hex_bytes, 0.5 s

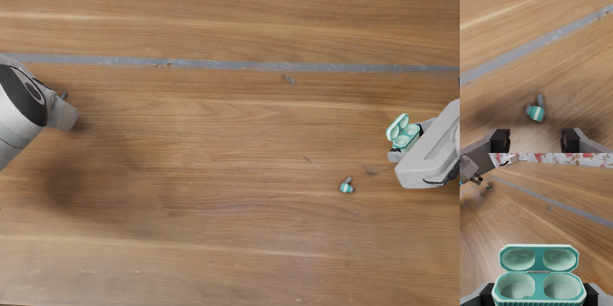R 290 903 383, -63 72 30, 64 25 73, 61. L -337 957 491, 18 94 29, 85 0 -52, 42. Camera 1008, 0 93 37, 100 0 0

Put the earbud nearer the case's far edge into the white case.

79287B75B84E96263E4B7800800800800800800759
